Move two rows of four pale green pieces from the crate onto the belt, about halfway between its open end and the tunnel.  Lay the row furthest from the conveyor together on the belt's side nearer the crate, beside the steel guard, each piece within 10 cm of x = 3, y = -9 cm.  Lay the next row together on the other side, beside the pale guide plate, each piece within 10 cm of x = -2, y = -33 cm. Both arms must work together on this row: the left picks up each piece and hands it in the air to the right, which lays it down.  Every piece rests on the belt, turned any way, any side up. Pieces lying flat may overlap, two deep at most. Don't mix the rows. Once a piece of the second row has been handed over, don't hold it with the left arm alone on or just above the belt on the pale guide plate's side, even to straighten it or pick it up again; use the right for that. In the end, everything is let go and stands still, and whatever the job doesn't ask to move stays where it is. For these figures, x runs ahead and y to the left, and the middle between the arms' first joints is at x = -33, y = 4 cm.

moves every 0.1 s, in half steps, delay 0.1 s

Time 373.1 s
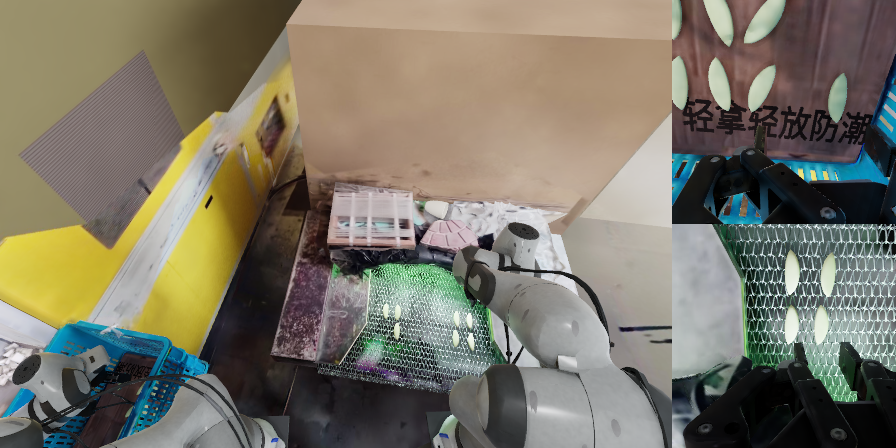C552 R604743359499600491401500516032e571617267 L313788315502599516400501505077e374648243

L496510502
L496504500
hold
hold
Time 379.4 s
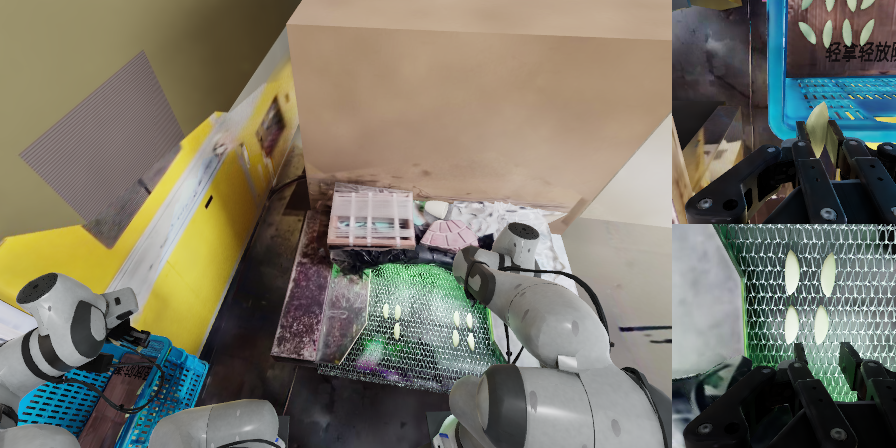C552 R604743359499600491401500516032e571617267 L367717322504600504402503517019e428633219

L567504528
L565504528498500502490
L565506526
L569508526
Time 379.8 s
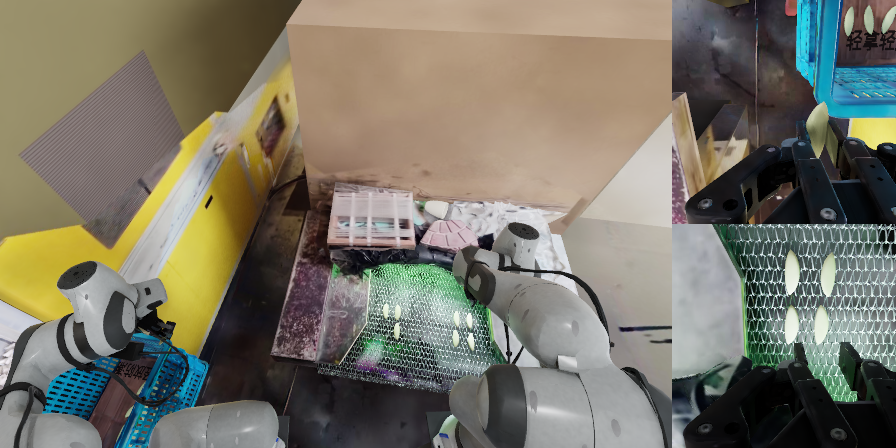C552 R604743359499600491401500516032e571617267 L381718328502600502402502517019e428634218

L568510522500498500490
L568512520
L568514520500500502490
L568516518
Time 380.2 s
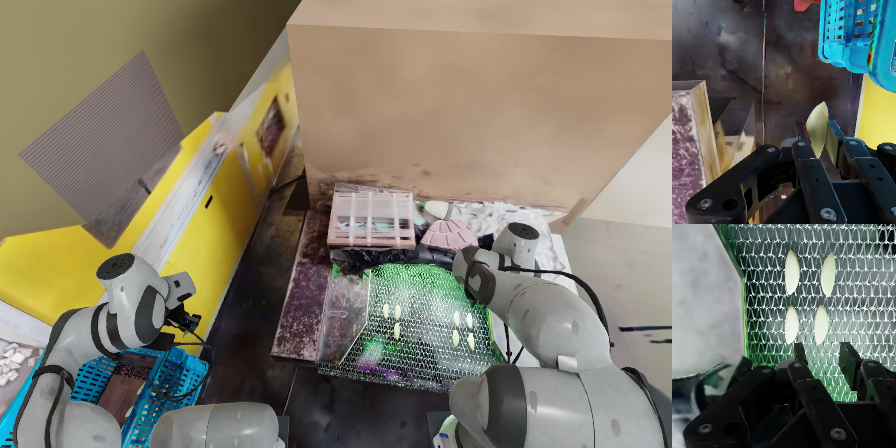C552 R604743359499600491401500516032e571617267 L395720333501600502401501517019e427634218

L569518516
L567518516
L569520514
L569520514
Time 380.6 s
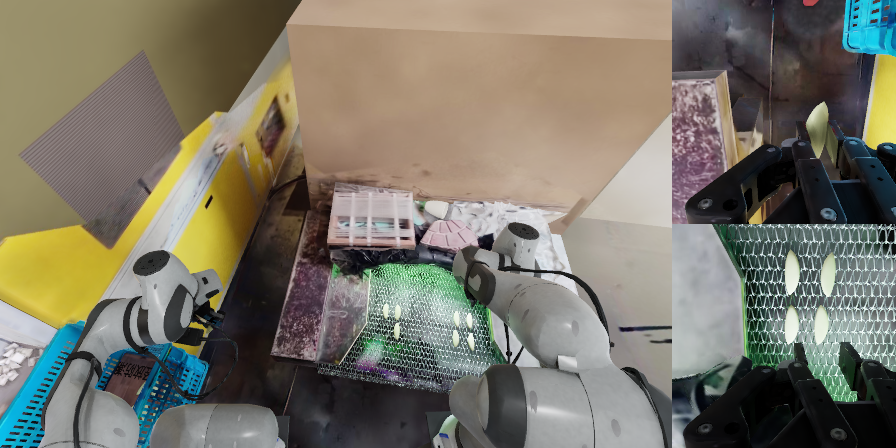C552 R604743359499600491401500516032e571617267 L409723336501600502401501517019e425633218

L567522514
L567524514502500500490
L567524512
L568526508
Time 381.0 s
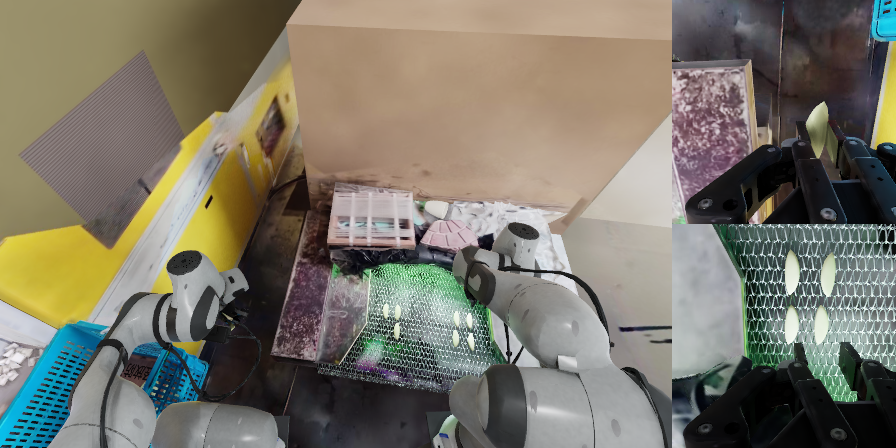C552 R604743359499600491401500516032e571617267 L423727339501600503401500517019e423632221

L565526510
L567526510502500500490
L567526510
L566526508
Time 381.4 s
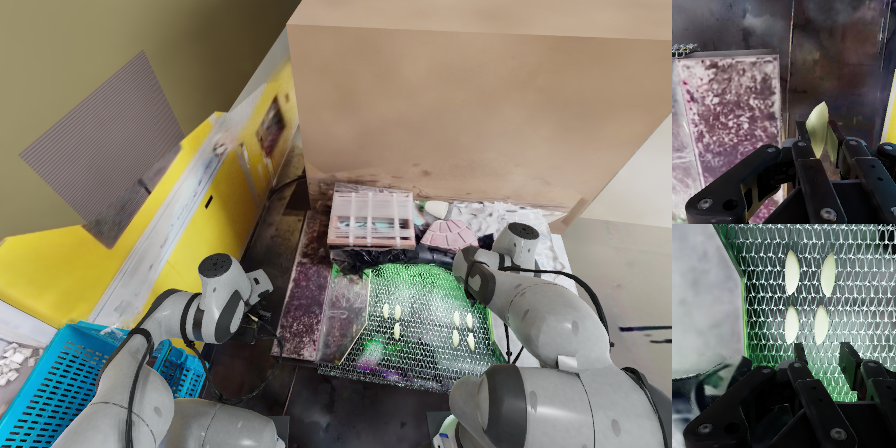C552 R604743359499600491401500516032e571617267 L436732341501600504402500517019e421629226

L565526510
L567526510500498500490
L567524510
L565526510502500500490
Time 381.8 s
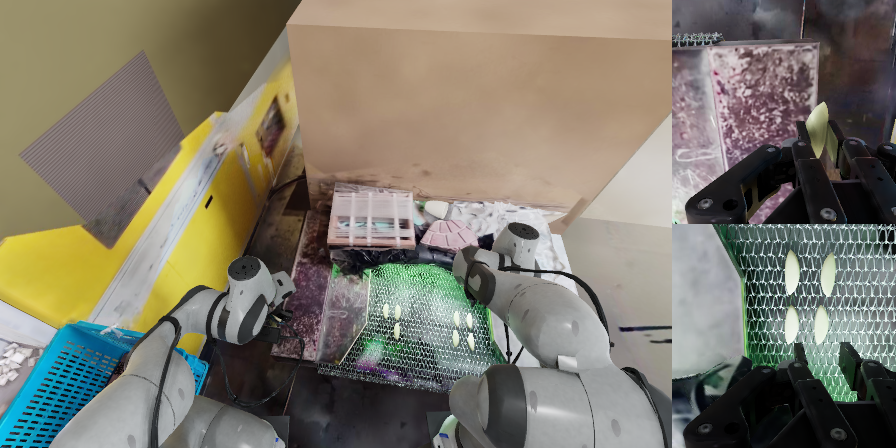C552 R604743359499600491401500516032e571617267 L450737343501600505401500517019e421624234

L565526510
L568526508502500498490
L565524510
L565526510
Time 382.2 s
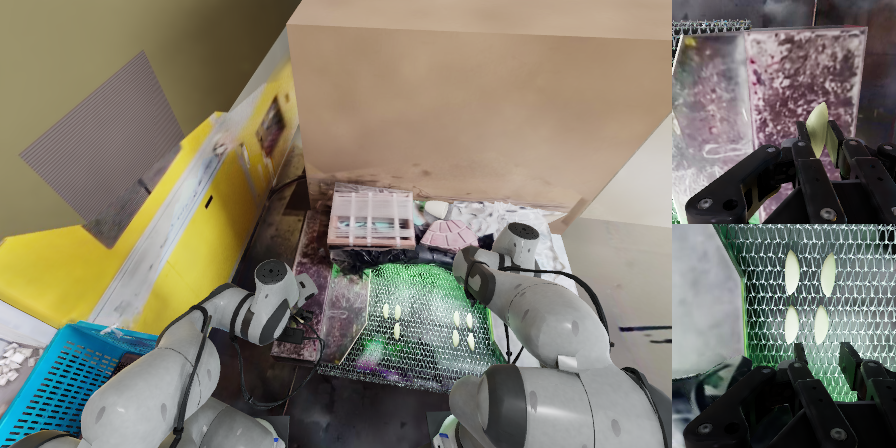C552 R604743359499600491401500516032e571617267 L464742345501600507401500517019e424620245

L565526510
L567526510502500500490
L565526510
L566526508
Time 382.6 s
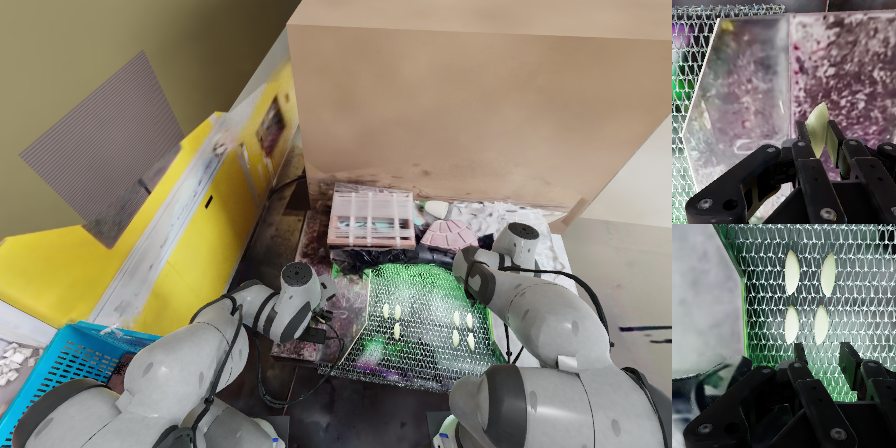C552 R604743359499600491401500516032e571617267 L478747348501600508402500517019e429617257

L565526510
L565526510502498500490
L565526510
L560524507
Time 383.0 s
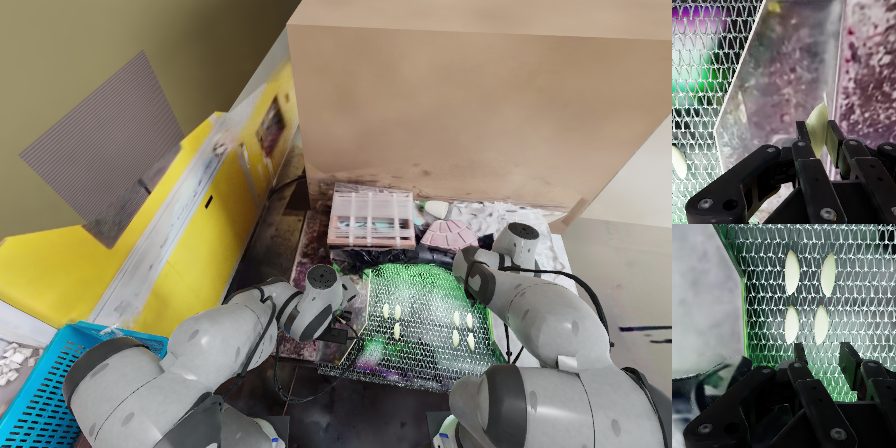C552 R604743359499600491401500516032e571617267 L491752350501600509401500517019e437616268

L538516506
L528512505
L526510503
L532514504502500500490
